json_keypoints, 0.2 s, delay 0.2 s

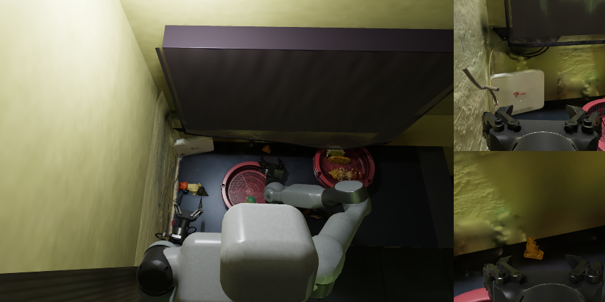R 547 -181 89, 79 -2 -61, -12 -98 -12, 89. L 298 208 204, 95 -16 -26, -16 -99 -1, 89. Camera 18 21 1540, 36 2 -93, 3 -100 -1
{"right": {"points": [452.4, -178.9, 162.8, 553.9, -127.5, 96.1, 540.7, -235.3, 82.6]}, "left": {"points": [184.0, 226.9, 235.2, 289.5, 154.3, 203.9, 307.4, 262.2, 204.9]}}

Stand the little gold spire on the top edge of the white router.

{"right": {"points": [464.9, -171.0, 152.3, 567.7, -121.4, 86.3, 552.0, -228.7, 71.8]}}
